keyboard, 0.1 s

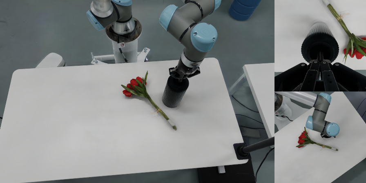R 197 746 427, -1 100 7, -100 -1 -6, 0. Camera 976, 1 90 44, 100 -1 0

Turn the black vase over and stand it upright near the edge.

> f4 w1 k1 e1 x1
